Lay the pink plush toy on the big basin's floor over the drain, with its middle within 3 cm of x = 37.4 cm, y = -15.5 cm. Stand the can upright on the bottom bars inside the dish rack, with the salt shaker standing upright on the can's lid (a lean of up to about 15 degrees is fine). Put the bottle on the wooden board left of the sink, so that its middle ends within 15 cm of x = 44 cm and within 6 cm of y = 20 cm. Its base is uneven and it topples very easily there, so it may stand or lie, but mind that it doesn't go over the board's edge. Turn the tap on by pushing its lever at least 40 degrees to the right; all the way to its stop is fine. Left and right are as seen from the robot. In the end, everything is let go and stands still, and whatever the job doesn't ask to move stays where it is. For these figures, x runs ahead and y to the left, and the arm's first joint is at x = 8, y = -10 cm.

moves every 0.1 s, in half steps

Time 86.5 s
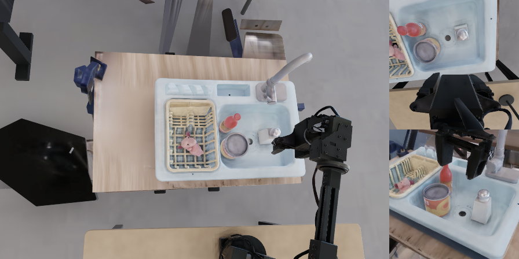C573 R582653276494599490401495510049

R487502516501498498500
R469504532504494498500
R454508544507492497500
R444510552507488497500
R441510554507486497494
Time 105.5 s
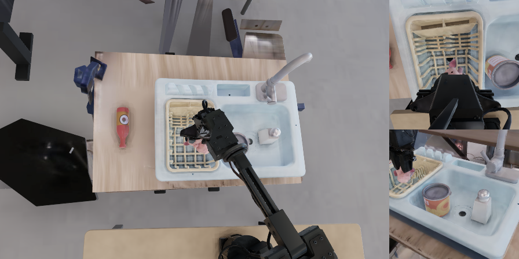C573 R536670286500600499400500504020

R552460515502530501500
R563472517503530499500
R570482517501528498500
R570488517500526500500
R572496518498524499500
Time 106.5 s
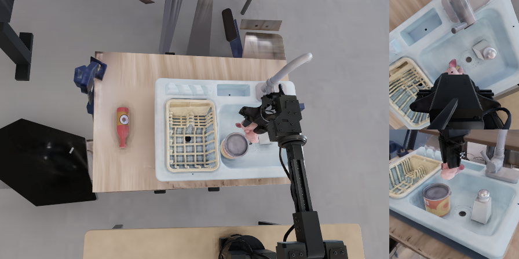C573 R568663293500600500412500548020

R553546511497530501500
R537566505497530501500
R517552499496518499500
R506550494496512499500
R501552498498514499500
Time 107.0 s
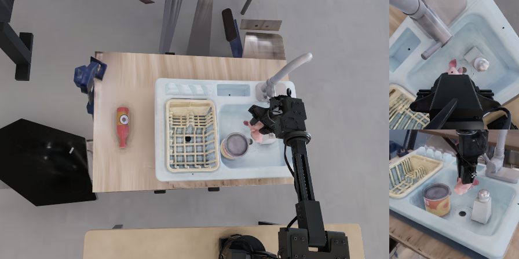C573 R574671296500600502422499563020

R501550496496514499500
R502544497497512501500
R501538498498510499500
R501534496498510499500
R499524497
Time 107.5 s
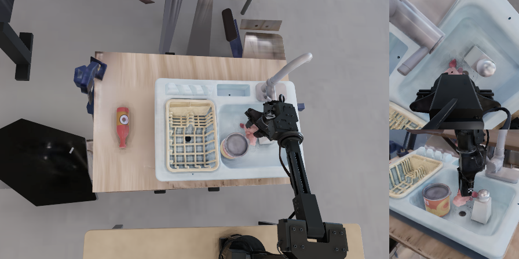C573 R574680295500600501430499571020

R499520497
R501522498
R499522497
R499522497
R501522496
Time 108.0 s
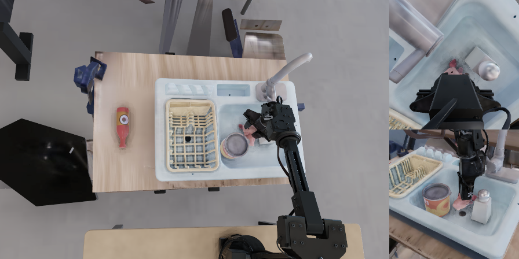C573 R574683296500600501430499571020

R501522496
R499516497498500499516
R501512498498500499516
R501510498498500499511
R501508498
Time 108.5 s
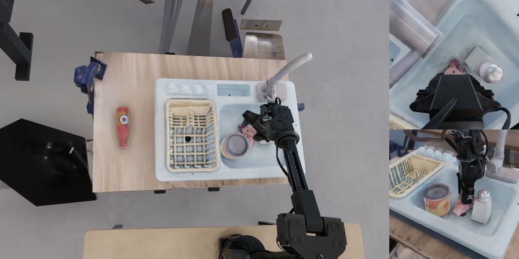C573 R574685295500600501430499571034

R499508497
R499508497
R499506497
hold
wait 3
R497472505503506499500
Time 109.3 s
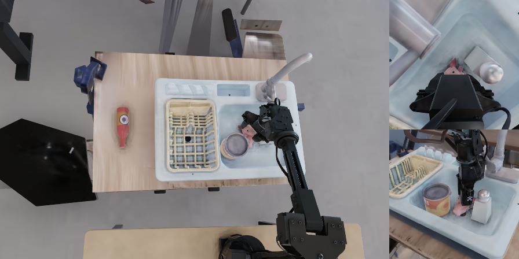C573 R574686295500600500431500573034

R493442510506514499500
R483430503506520499500
R474426500506522499500
R458444487501520498495
R450464482498514499495
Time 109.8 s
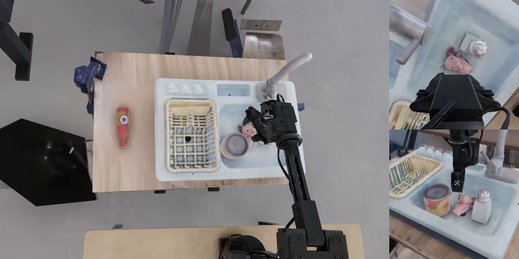C573 R569675293500600499450501586032

R458480484498506499500
R465486487500508500495
R469490489501510498495
R471492490501506498500
R475494491498504499500
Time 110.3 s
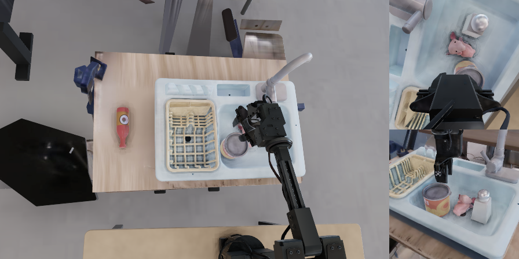C573 R561672292500600501458499591026

R484494492
R490500493498500499500
R492506495498502499500
R491510496
R491510496498500499500
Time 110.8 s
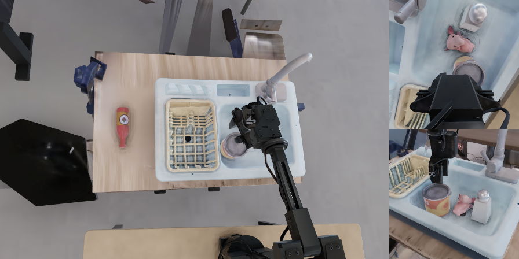C573 R560673291500600499461501592026

R492508497
R496504499
hold
hold
hold
hold
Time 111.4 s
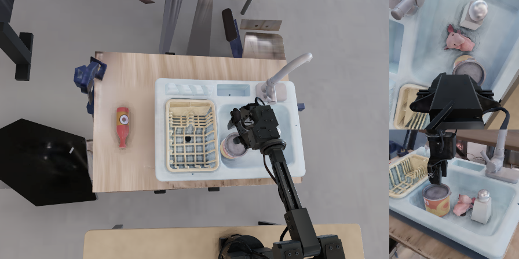C573 R559674290500600499461500592026

hold
hold
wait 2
R499514502501502498500
R499526502
R499528497
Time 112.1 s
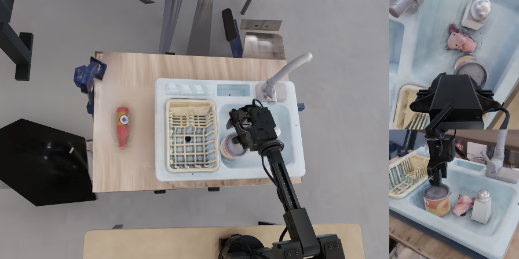C573 R558676291500600502462499592026

R501526498
R501516498498500499474
R501506498498500499474
R500502500498500499487
R500502500498500499494
